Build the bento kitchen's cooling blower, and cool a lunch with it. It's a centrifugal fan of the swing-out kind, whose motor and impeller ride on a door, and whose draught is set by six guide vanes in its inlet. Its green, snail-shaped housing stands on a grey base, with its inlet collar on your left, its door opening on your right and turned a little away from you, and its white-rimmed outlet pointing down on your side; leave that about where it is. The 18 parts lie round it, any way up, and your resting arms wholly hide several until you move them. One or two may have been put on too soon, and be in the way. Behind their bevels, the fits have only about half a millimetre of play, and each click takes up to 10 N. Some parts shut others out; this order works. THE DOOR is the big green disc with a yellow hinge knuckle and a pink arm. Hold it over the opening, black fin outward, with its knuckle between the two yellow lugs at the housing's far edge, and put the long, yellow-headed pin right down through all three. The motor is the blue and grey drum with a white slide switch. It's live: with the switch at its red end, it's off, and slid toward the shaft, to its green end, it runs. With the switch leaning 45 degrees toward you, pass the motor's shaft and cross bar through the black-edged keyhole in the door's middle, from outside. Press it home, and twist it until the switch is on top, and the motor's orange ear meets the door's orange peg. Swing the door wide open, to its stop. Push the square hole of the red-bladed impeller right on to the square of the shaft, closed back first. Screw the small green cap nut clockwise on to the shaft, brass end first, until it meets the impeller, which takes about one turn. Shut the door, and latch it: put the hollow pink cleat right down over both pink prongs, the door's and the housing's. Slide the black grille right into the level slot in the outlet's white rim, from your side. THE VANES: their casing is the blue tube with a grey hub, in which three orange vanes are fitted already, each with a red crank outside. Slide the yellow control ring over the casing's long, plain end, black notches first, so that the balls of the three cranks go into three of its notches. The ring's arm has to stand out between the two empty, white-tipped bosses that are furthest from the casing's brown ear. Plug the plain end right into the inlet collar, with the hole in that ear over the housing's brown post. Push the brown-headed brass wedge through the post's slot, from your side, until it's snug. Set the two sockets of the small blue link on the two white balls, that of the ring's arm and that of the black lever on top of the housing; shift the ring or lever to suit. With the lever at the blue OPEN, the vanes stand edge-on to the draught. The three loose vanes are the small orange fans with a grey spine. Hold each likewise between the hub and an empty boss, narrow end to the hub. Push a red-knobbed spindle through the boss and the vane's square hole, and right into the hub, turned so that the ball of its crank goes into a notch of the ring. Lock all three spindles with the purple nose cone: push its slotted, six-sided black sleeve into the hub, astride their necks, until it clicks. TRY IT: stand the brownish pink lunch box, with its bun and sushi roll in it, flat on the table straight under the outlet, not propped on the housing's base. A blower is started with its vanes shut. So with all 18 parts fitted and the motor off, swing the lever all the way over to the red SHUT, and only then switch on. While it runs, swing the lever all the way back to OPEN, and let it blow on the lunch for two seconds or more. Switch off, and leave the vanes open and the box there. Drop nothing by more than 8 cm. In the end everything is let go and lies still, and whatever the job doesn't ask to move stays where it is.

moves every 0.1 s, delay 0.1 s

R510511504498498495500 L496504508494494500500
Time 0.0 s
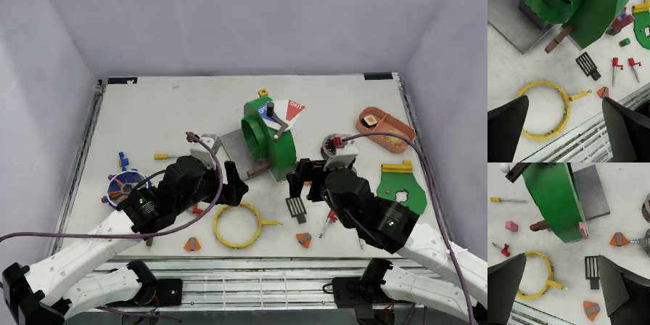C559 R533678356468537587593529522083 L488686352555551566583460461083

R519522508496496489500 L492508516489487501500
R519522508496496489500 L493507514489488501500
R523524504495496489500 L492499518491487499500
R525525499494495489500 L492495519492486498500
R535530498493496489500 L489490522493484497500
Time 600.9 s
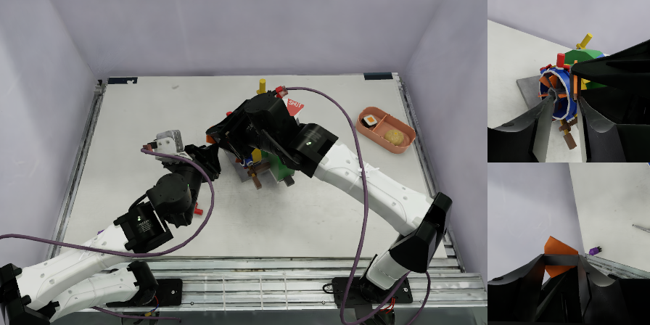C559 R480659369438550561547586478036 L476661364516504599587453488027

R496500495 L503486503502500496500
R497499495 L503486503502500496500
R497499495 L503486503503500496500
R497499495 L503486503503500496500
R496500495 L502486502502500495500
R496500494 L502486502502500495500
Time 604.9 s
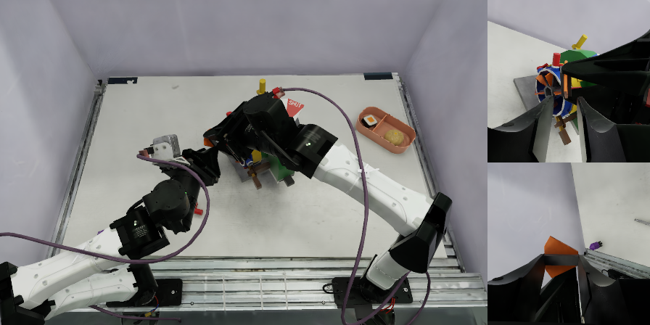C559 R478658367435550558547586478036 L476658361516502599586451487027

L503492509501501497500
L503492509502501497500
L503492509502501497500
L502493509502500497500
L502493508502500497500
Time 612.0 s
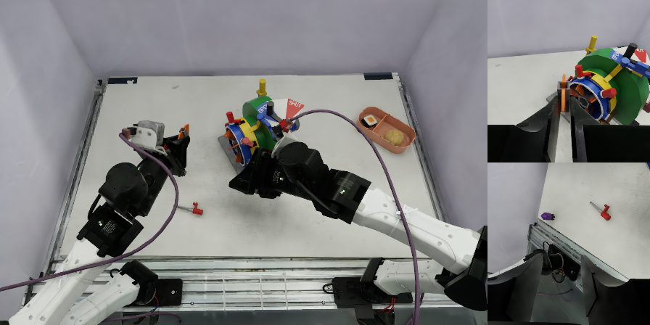C559 R493675346426545549563573528043 L462653366536498593593488464011

R490514493527483498500 L504517499513520527490
R487515496527483499494 L504517499514519526490
R485515499528484499500 L505514499517519525490
R482516502528484500494 L506509498519519524490
R479517503528484500500 L505508499521519523490
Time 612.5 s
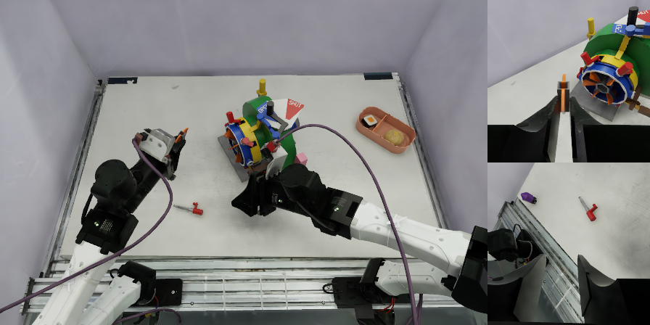C559 R492687342420539545559556558036 L460657367551500586584521450011

R476521506528484501494 L505507499522518523490
R474523508529485501500 L506508499522518522490
R472524510529485501500 L507509498522518522490
R469521511530485502500 L507511499522517521490
R475507509523489504500 L506510499517513516490
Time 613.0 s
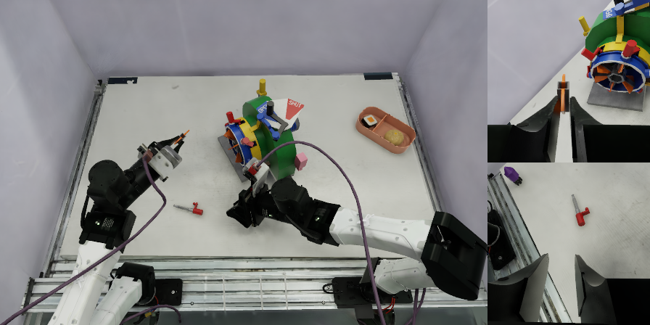C559 R486703343414534539549532581030 L460659368565497576566552446011

R475507510522490505500 L506511499517513515490
R474508512523490505500 L505510498518512515490
R476510511520491504500 L504511499516511513490
R476520511519491502500 L504513499515510513490
R476518512519491502500 L504513499516511513490
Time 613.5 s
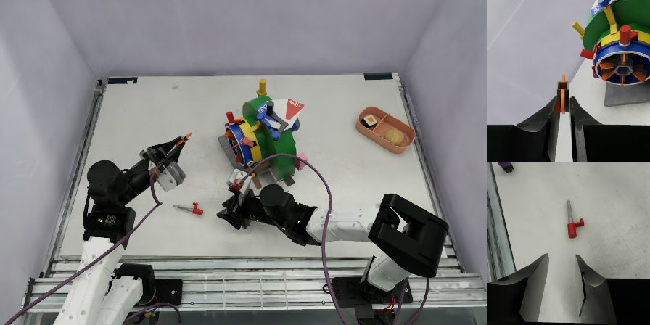C559 R478713346410528534539512591030 L461662368574496567549572450011

R474516513518491504500 L503513499515510512490
R474520514515493502500 L503516499516510512490
R473514515512494503500 L504515498517510512490
R471506515511495505500 L504515498516510512490
R477496512508497506500 L504516498519511513490
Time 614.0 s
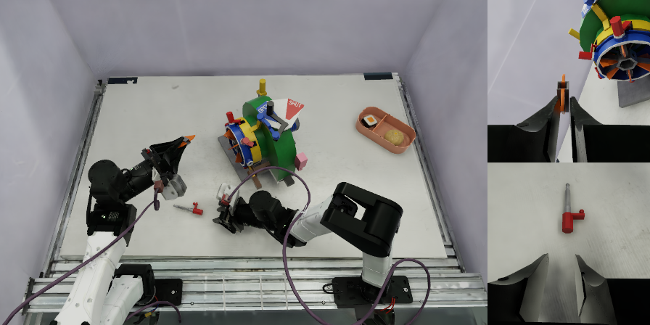C559 R473728349409530529530498595030 L462664368581496559534585460011

R483490508506498506500 L504517498521512514490
R488484506505499506500 L505520497523513514490
R488483507504499507500 L505520496524514514490
R489485506503499506500 L506519494526514514490
R489485506503499506500 L506517493527514513490
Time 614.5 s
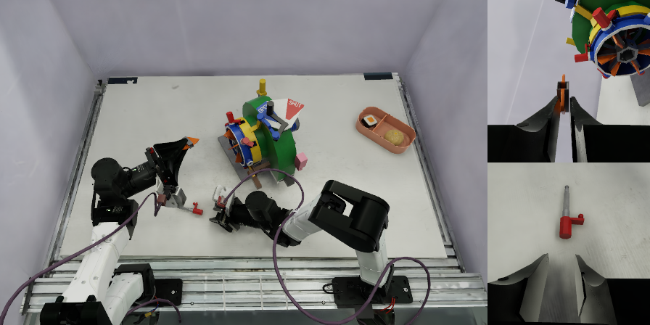C559 R470730350409529529528494596030 L463669370588497548516596477011

R491489505502500505500 L505513492521511510490
R495495503 L503512493516508507490
L502512493511506505490
R500502500 L501514494508505504490
L501517496505504504490
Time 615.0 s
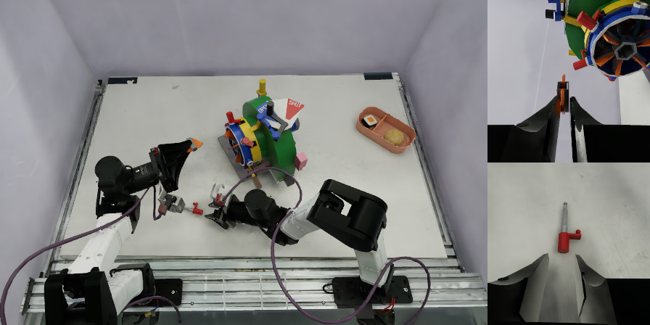C559 R468727351407523529528493596030 L465673370593497538505600497011

L500520498503504504490
L499518497502503503490
L499516496
L498513495
L499511495
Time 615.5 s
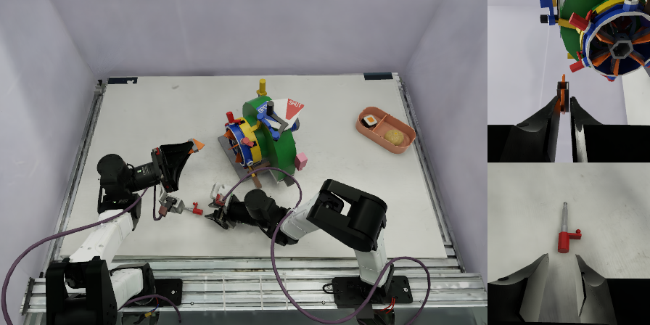C559 R468727351407523529528493596030 L465675371594498535502600502011

L499512495
L499512495
L499511496
L499506497
L499502499
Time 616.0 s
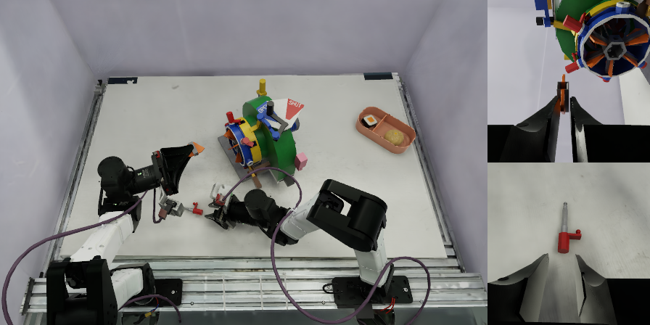C559 R468727351407523529528493596030 L465678370594499534501600501011

hold
hold
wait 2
R496505502
R492509504
R488514506
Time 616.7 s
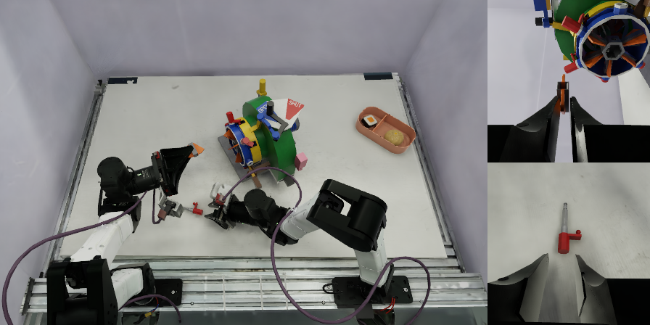C559 R467726352407523529528493596030 L465678369594499534501600501011

R488519505
R492515503
R493509503
R492504503
R491504503
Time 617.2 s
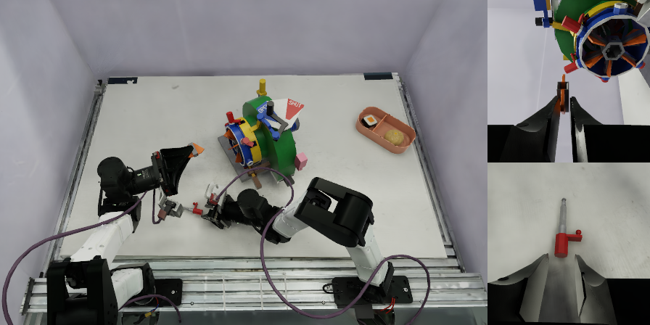C559 R464732353408526529528494596030 L465678369594499534501600501011

R492506503
R495505502
R495504502
R494504502
R494503502
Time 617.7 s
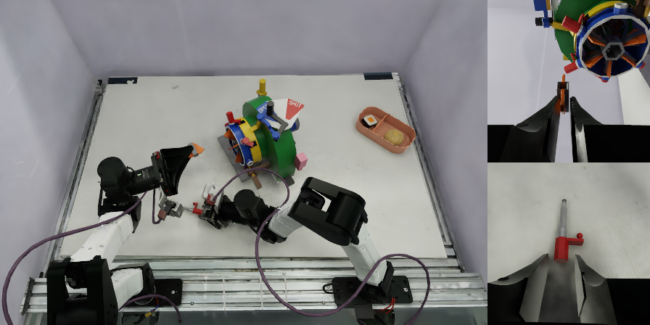C559 R462734354407525528528494596030 L465678369594499534501600501011

R496503502
R498501502
R499499502
R499498502
R499499502
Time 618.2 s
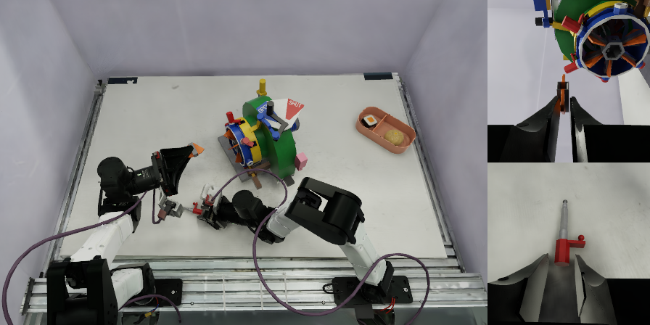C559 R461735354407525528527494596030 L465678369594499534501600501011

hold
hold
hold
hold
hold
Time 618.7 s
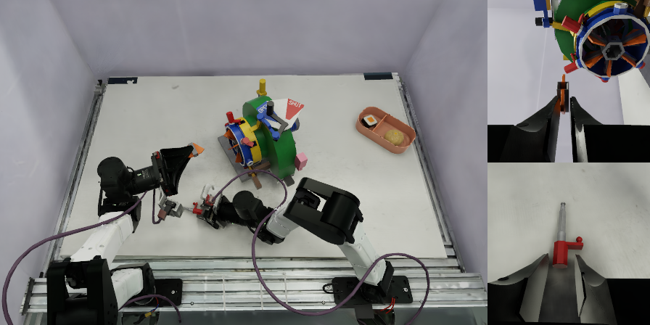C559 R460735355407523529528493596030 L465678369594499534501600501011

hold
hold
R500501500500500499470
R500501500500500499470
R500501500500500499482
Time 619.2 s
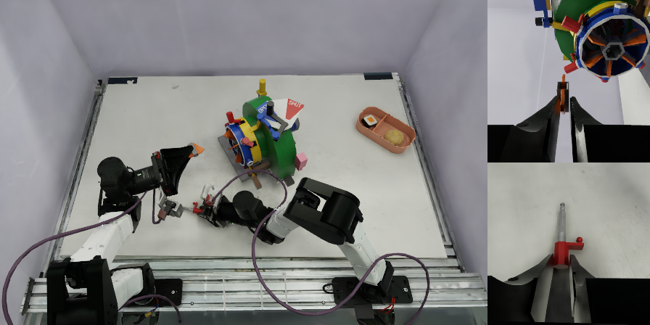C559 R460735355407523529528493596017 L465678369594499534501600501011

R500501500500500499485
R501501500500500499485
R501501500500500499485
R501503499
R502504499499500498490
R501492499
R501479500500500499490
R501480500
R501481500
R500485500
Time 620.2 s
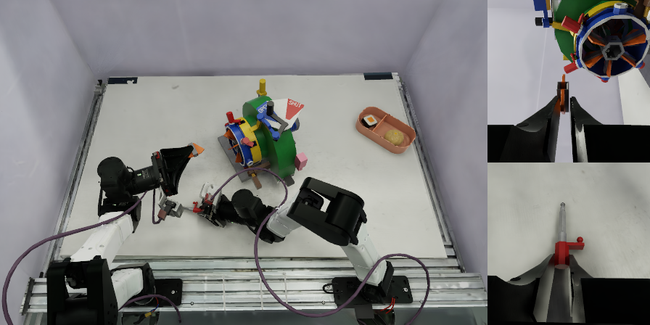C559 R460733354408525529528494596016 L465678369594499534501600501011

R500489500
R499488500
R499487501
R499488501
R499493500
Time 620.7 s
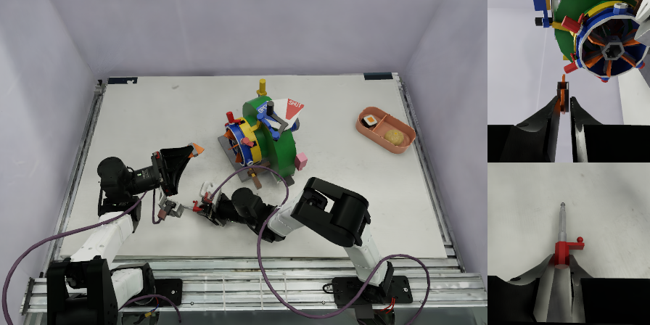C559 R460731354408525529529494596016 L465678369594499534501600501011

hold
hold
R500502500
hold
R500502500
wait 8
R509493502495506501490
R517484503489513502490
R527473502485518504490
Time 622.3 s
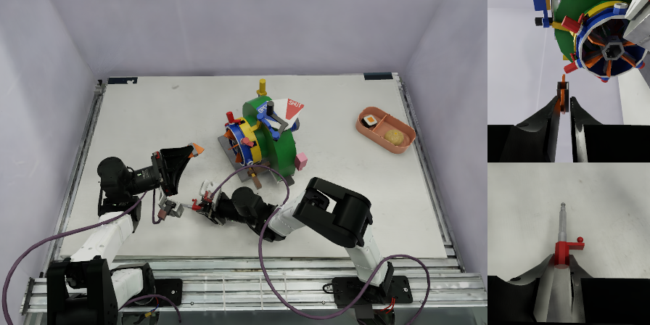C559 R461729355408524531530494595016 L465678369594499534501600501011

R534465499483521506490
R530472498485518506490
R532481495484517505490
R536489493483518504490
R534497492484515502490
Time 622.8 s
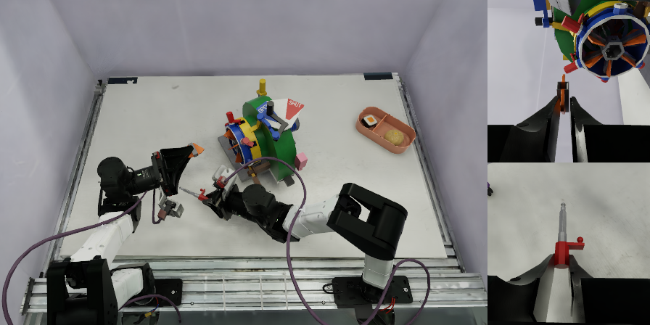C559 R469714355413519546548509587016 L465678369594499534501600501011

R535490492485516504490
R537487492485517506490
R536495492486515504490
R539496491486516505490
R541497491485517506490
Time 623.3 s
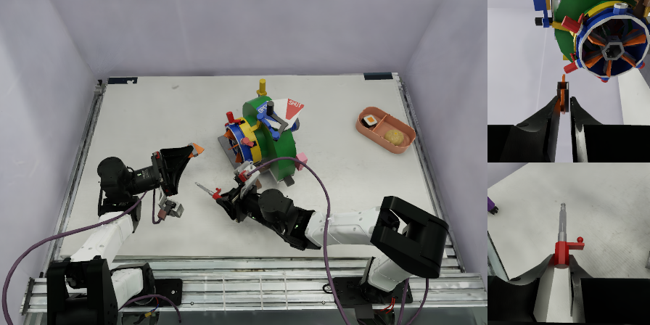C559 R480704352420518557560524576016 L465678369594499534501600501011

R538504491486515504490
R541503491486516506490 L505503505502499500490
R544504491486517508490 L510506509505498500490
R539511492487515505490 L511506510506497500490
R541510493487516507490 L517514506507497499490
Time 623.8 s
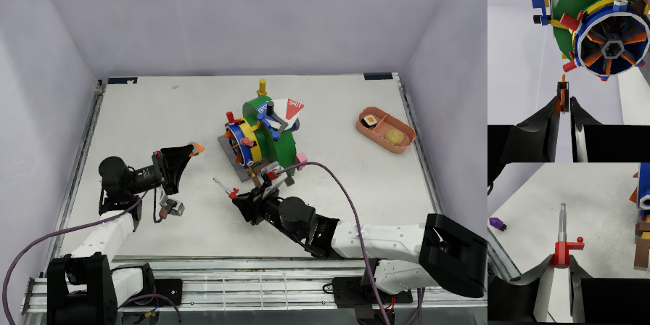C559 R492697348428516568567540562015 L465679371594499534501600501011

R542510495487517508490 L521523503507497499490
R537517496488514505490 L519520499508498499490
R535516498489514506490 L519523498506498499490
R531516500490513507490 L518520495507497499490
R531520499490512507490 L521522492505498499490
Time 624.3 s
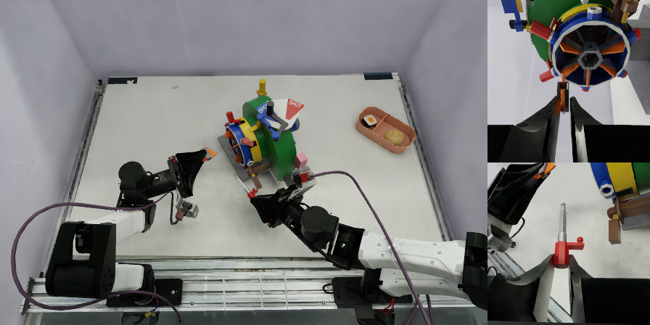C559 R504693346437512577569555548015 L472690373594498535502600500011

R527518504491511507490 L523519495504498500490
R521515508492509506490 L520508500505498500490
R515517510492508504490 L518501502505497500490
R514518510493507503490 L515499503505498500490
R512518508494506502490 L513497503505498500490
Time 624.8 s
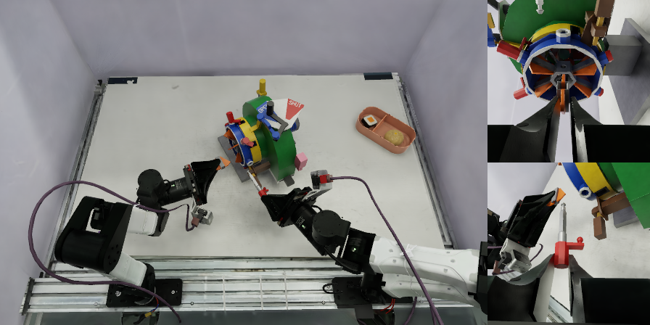C559 R510692347443510582566565538015 L481699372594500535501600496011

R509518508495504500490 L511494503506499500490
R506517509496503499490 L512491504507500499490
R504516510497503498490 L512488504508501499490
R501516509497501498490 L513489503507501499490
R499515508497501498490 L513488502507501499490
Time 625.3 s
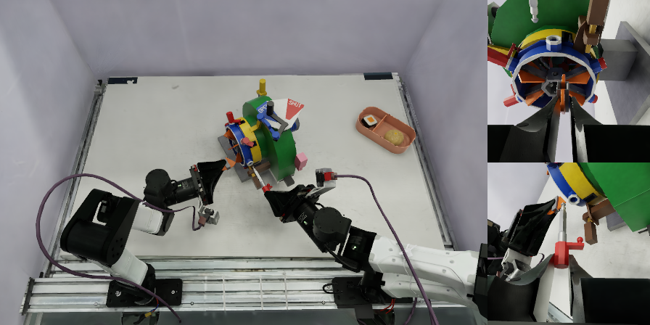C559 R512693350447511584566567533015 L484702373594502535501600494011

R500512507 L511488501507501499490
R500508504 L508489501507501499490
R500504503 L505490501506501499490
R500504502 L505489500507501499490
R500504502 L505488500507501499490
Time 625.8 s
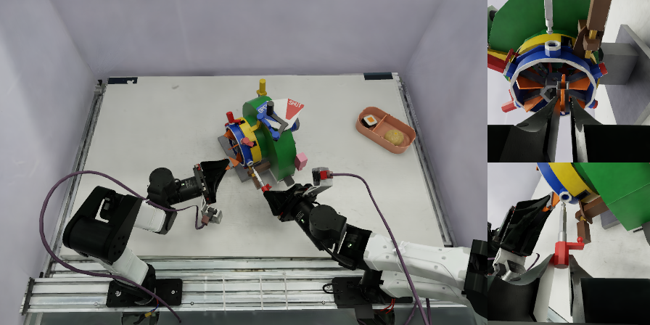C559 R512696352448514584568566532015 L486702374594502534500600494011

R500505502 L505488499507501499490
R501505502 L504489499506500499490
R501505501 L502492499505500500490
R501503500 L501495500503500500490
R500503499 L500496501
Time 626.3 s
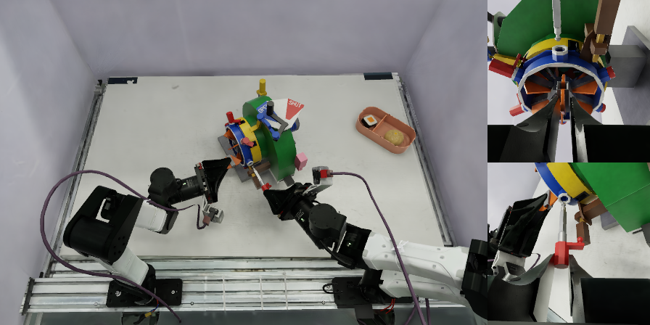C559 R512696353448514584568566531015 L487700373594500533501600498011

R500504499 L500497500
R501504499 L499498500
R501504499
R501503499
hold
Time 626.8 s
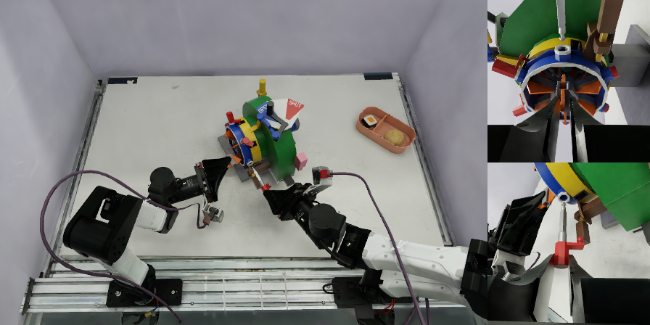C559 R512697353448514584568567531015 L487699374594499533501600500011

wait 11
R499498501500499500490 L502501501499499500490
R498497502501497501490 L504501503499498500490
R498497503 L506501504
R499497505 L508500504
R498499505501499500490 L509499504
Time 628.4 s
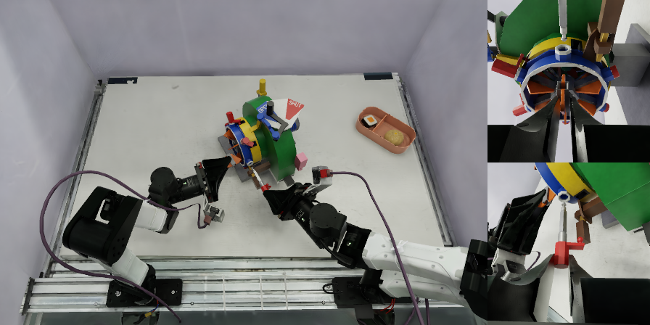C559 R512697353446514583567567532015 L488699374594499534501600500011

R498500504 L508499505
R498501503 L507501505
R499499503 L506502505
R499498503 L507502505
R499499503 L507503505
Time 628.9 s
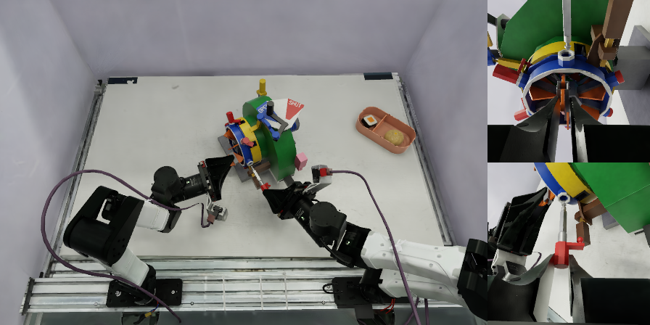C559 R512697353446514583567567532015 L490698374594499534501600500011

R499499503 L506502504
R499499502 L504503503
R500498501 L503503503
R499497501 L503503503
R500498501 L503503502
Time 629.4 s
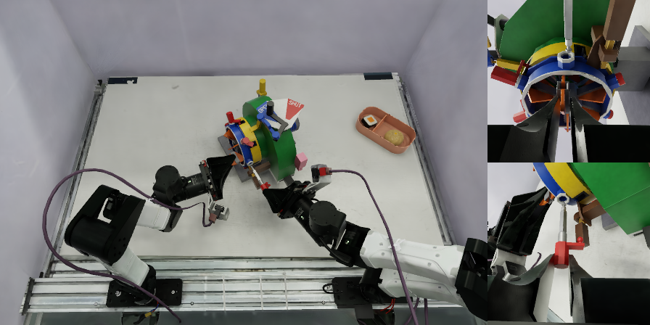C559 R512697354446514583567567533015 L490698375594499535501600500011

R500498501 L503502502
R499498500 L502500501
R499498500
hold
hold
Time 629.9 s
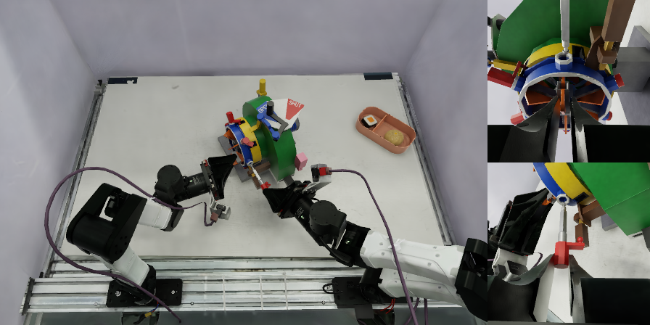C559 R512697354446514583567567533015 L491698376594499535501600500011

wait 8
R500498500
R500498500
hold
hold
hold
hold
hold
R500499501 L501501500
R499499502 L502501500
R498499503500500501490 L503501500
R497501503 L503499500
R497502504 L503498502
R497501505 L503497502
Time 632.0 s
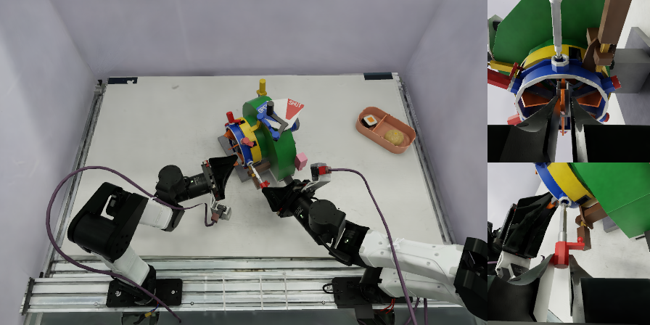C559 R511697355446513583567567533015 L492699375594500535501600499011

R497499506 L504498502
R497499507 L504498502
R497499505 L504498502
R497499503 L504498502
R498499501 L504497502
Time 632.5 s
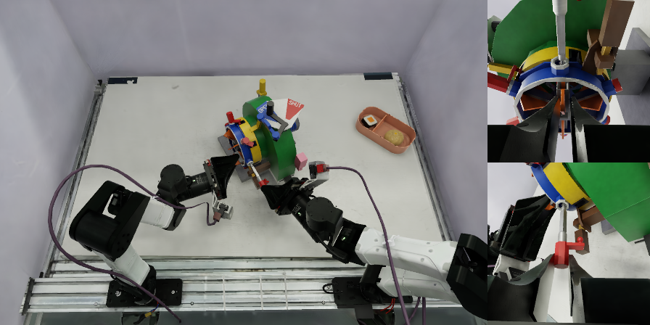C559 R510697356447514584567567532015 L493699376594500535501600499011

R499499501 L504498502
L503498501
L502499501
hold
hold
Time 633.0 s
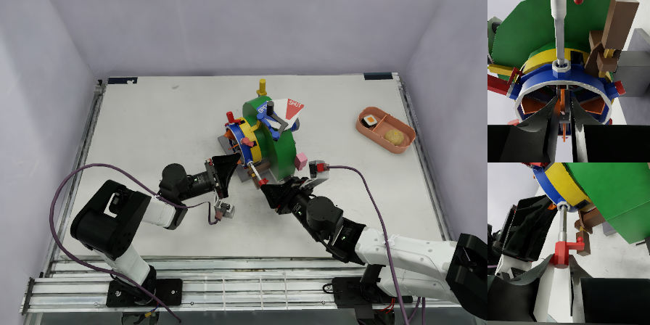C559 R510697357446513583567567533015 L494699377594499535501600499011

hold
hold
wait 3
R500501501 L501499501
L502499502
R500501501500501500490 L503500502
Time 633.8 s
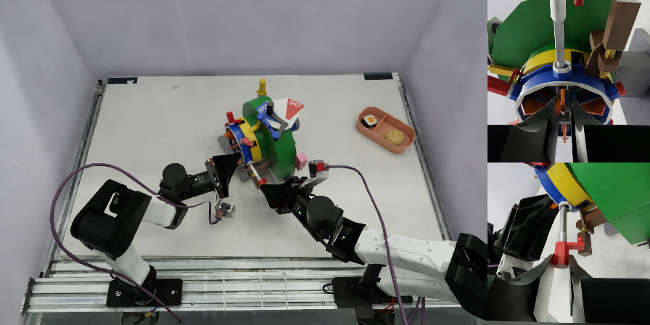C559 R510697357446513583566567533015 L494698377594499535501600500011

R500500502 L504501503
R500499502 L504502503
R501499502 L504501503
R501499502 L504501502
R501499502 L504501502
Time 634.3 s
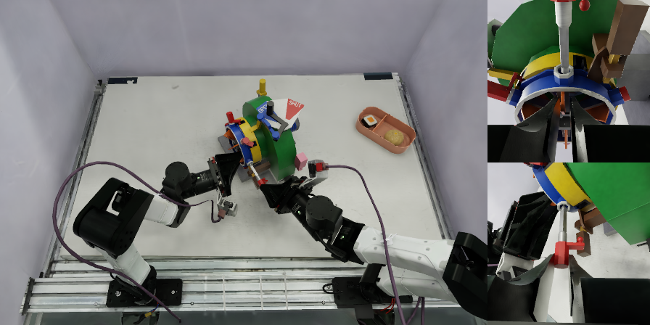C559 R510697357446513583566567533015 L496698378594499535501600500011

L502502501
L501502501
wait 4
R499499501
R499499501
R498498502499500501490
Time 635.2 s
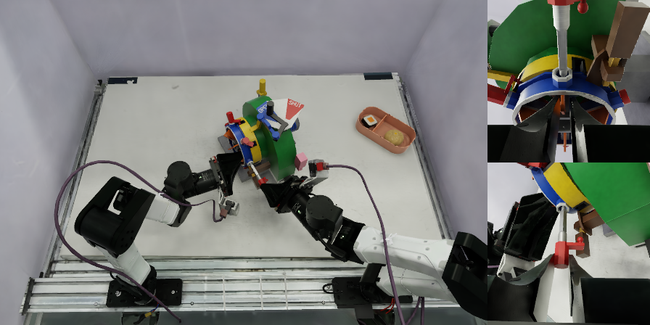C559 R510697358446513583567567533015 L497698378594499535501600499011

R498497502
R498498503
R497500502
R497500502
R497499501
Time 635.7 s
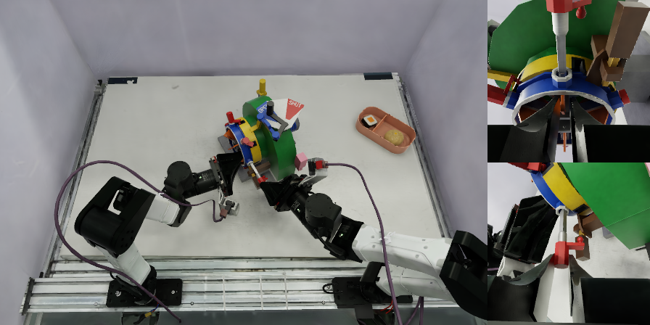C559 R510697359447513583567567532015 L497699378594499535501600499011

R498498502
R498498502
R497498503
R496499504
R496499505
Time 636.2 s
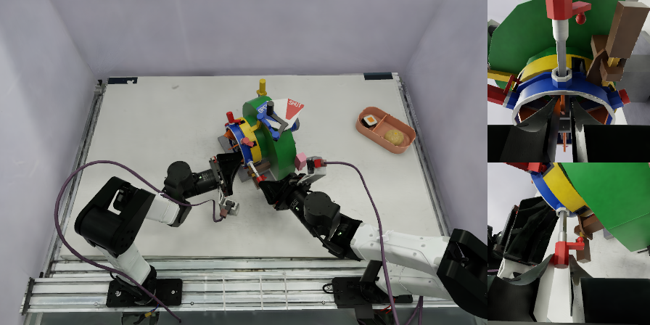C559 R509697359446513583567567532015 L497699378594499535501600499011

R497499506
R498499504
R499499502
hold
hold
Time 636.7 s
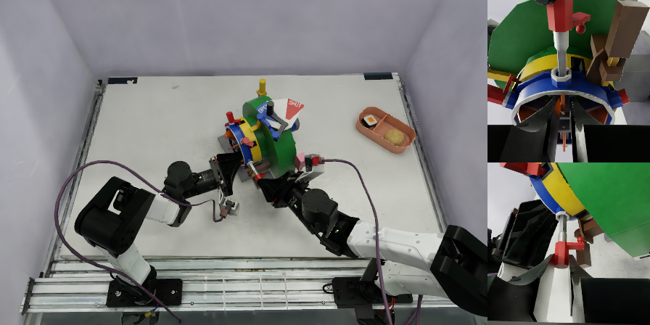C559 R508697361446513583566568532015 L497699378594499535501600499011

hold
R499498502
R498498503
R498498504 L501499500
R498498504
R498499504
R498498504
R498498505
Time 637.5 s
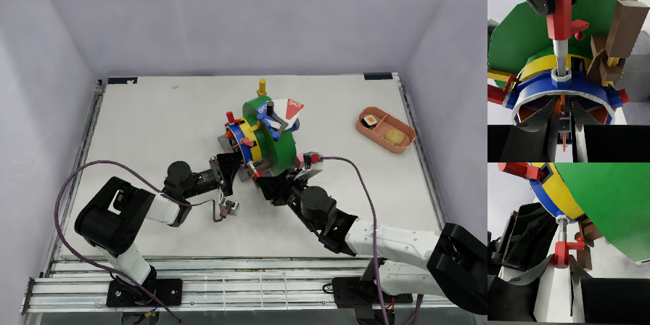C559 R507697362446514583566568532015 L497699378594499535501600499011

R498498505
R497499506
R497499506
R496499507
R497499507
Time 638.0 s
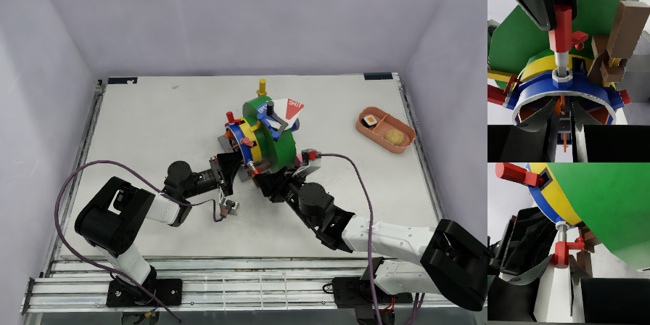C559 R506697365446514583566568532015 L497698378594499535501600499011

R497499505
R498499504
R499499503
R499499502
R499499502
